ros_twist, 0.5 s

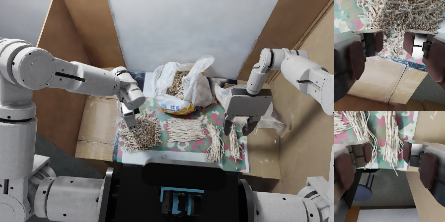R 359 -271 132, -23 -4 -97, 1 -100 4, 70. L 377 210 88, 0 1 -100, -95 -30 0, 48. Camera -27 34 1266, 38 1 -93, 8 -100 2

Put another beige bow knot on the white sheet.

right_twist: {linear: {x: 0.000, y: 0.000, z: 0.000}, angular: {x: 0.00, y: 0.00, z: 0.00}}
right_gripper: {position: 0.069}
left_twist: {linear: {x: 0.000, y: 0.000, z: 0.000}, angular: {x: 0.00, y: 0.00, z: 0.00}}
left_gripper: {position: 0.050}
